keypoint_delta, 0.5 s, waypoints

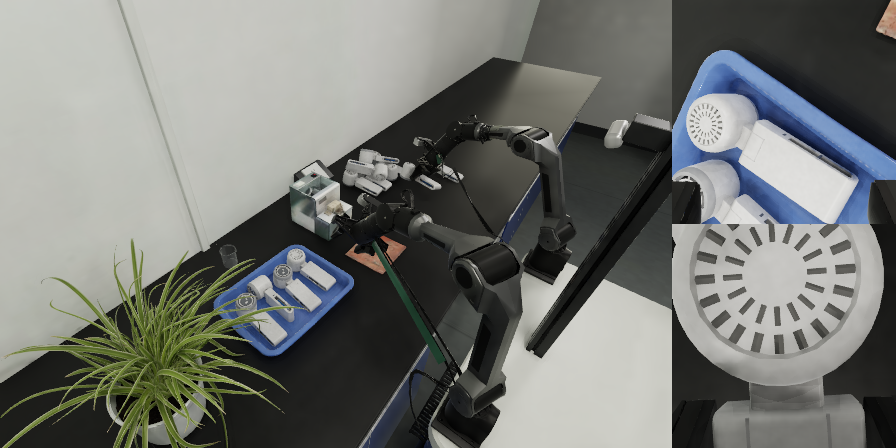R 306 748 1162, -49 87 8, 72 35 60, 44. L 31 679 737, -44 77 46, 83 54 -11, 62. Camera 842, 0 64 77, 100 0 0

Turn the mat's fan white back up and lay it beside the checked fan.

R564506568553523571487480525 L432518460517489530502541437
